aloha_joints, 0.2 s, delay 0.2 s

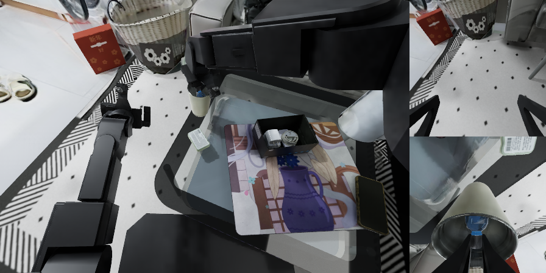R joints -77 -3 111 -50 75 24 -55, 669 45 122, 13 7 -99, -46 89 0, 13. L joints 6 -8 1 86 0 0 -36, 611 279 72, 83 11 -54, 3 -99 -15, 99. Torso joints 200. Base. Camera 216 23 581, 50 0 -87, 2 -100 2
[0.111, -0.146, 0.020, 1.499, -0.008, -0.007, -0.620, 0.99, -1.339, -0.047, 1.944, -0.872, 1.315, 0.424, -0.959, 0.13, 0.200, 0.000, 0.000, 0.000]

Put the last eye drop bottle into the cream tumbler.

[0.111, -0.146, 0.020, 1.499, -0.008, -0.007, -0.620, 0.99, -1.312, -0.055, 1.949, -0.837, 1.324, 0.408, -0.947, 0.00, 0.200, 0.000, 0.000, 0.000]
